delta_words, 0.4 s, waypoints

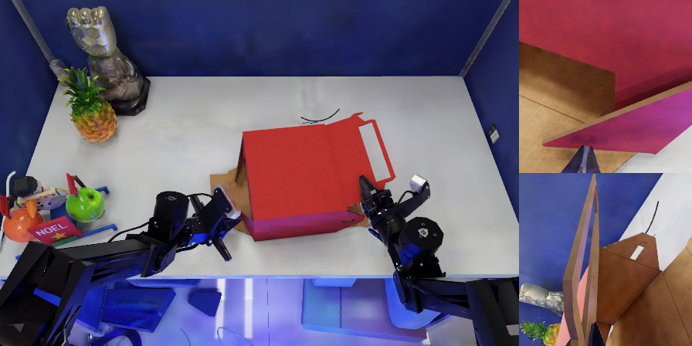R 218 703 409, -31 9 95, 42 91 5, 3. L -49 806 369, 75 50 43, 50 0 -86, 0. Camera 846, 0 85 52, 100 0 0

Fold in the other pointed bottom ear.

R right 1 tipaway 0 close 3 L right 2 up 2 away 12 cw 3 tipright 1
